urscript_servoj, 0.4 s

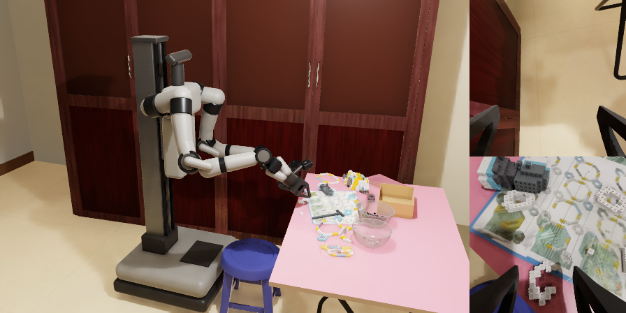R joints -17 21 -19 -101 5 52 -33, 630 -82 43, 51 50 -70, 69 -72 -1, 49. L joints 21 16 4 -117 -3 45 -2, 518 279 -88, 73 14 -67, 1 -98 -20, 89. Torso joints 400. Base. Camera 938 -1772 820, -32 88 -34, 94 34 0
servoj([-0.2953, 0.3704, -0.3251, -1.7624, 0.0841, 0.9014, -0.5829]) # right
rq_move(117) # right
servoj([0.3692, 0.2747, 0.0612, -2.0436, -0.0452, 0.7892, -0.0280]) # left
rq_move(2) # left
set_torso([0.400])
set_base([0.000, 0.000, 0.0000])

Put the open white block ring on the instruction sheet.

servoj([-0.2666, 0.3814, -0.3325, -1.7629, 0.0841, 0.8839, -0.5775]) # right
rq_move(120) # right
